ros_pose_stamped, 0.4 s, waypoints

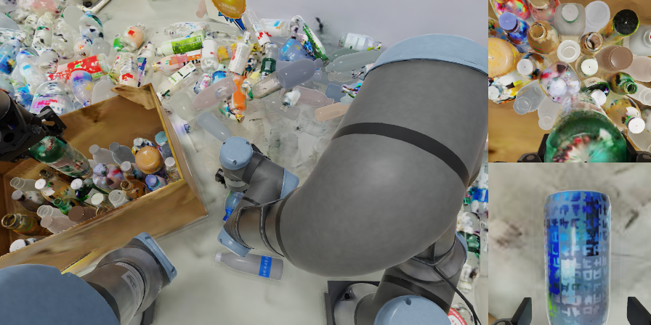R 345 6 80, -1 0 -100, -44 -90 1, 87. L 360 442 370, 0 0 -100, -69 73 0, 64. Camera 87 -17 961, 38 1 -93, 1 -100 0
right_pose: {position: {x: 0.3447, y: 0.0059, z: 0.0801}, orientation: {x: 0.974, y: -0.225, z: -0.004, w: 0.003}}
right_gripper: {position: 0.0870}
left_pose: {position: {x: 0.3604, y: 0.4423, z: 0.3699}, orientation: {x: -0.370, y: 0.929, z: 0.000, w: 0.001}}
left_gripper: {position: 0.0636}

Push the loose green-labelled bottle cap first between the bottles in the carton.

right_pose: {position: {x: 0.3444, y: 0.0054, z: 0.0573}, orientation: {x: 0.974, y: -0.226, z: -0.004, w: 0.003}}
right_gripper: {position: 0.0876}
left_pose: {position: {x: 0.3604, y: 0.4421, z: 0.3476}, orientation: {x: -0.370, y: 0.929, z: 0.000, w: 0.001}}
left_gripper: {position: 0.0241}
